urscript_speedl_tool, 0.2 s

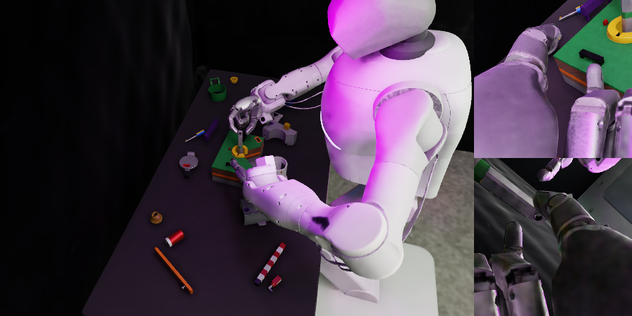R 13 847 927, -7 27 -96, 100 0 -7, 25, tips -48 -76 200, -46 -108 198, -28 -77 98, -6 -78 91, 12 -85 82. L 2 847 777, -35 -1 94, 42 89 16, 42, tips -51 71 198, -49 123 198, -26 79 99, -6 81 93, 13 87 83. Camera 994, 0 72 69, 100 0 0

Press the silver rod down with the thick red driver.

speedl(in_tool([0.000, 0.000, 0.000, 0.00, 0.00, 0.00]), a=5) # right
rq_move(179) # right
set_thumb([0.000, 0.000, 0.000]) # right
set_index([0.000, 0.000, 0.000]) # right
set_middle([0.000, 0.000, 0.000]) # right
set_ring([0.000, 0.000, 0.000]) # right
set_little([0.000, 0.000, 0.000]) # right
speedl(in_tool([-0.068, 0.020, -0.005, -0.22, 0.15, 0.68]), a=5) # left
rq_move(136) # left
set_thumb([0.000, 0.000, 0.000]) # left
set_index([0.000, 0.000, 0.000]) # left
set_middle([0.000, 0.000, 0.000]) # left
set_ring([0.000, 0.000, 0.000]) # left
set_little([0.000, 0.000, 0.000]) # left
